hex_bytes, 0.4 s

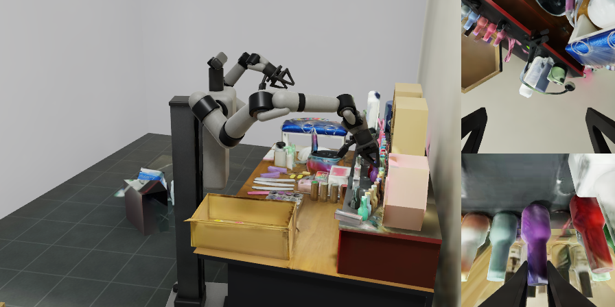R 520 643 1657, 48 87 -15, 29 0 96, 16. L 260 481 2212, 79 61 -7, -24 41 88, 90. Base. Camera 890, 0 34 94, 100 0 0

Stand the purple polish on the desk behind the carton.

6897FE4ED7FF7DA80FE38800800800800800800021800800800
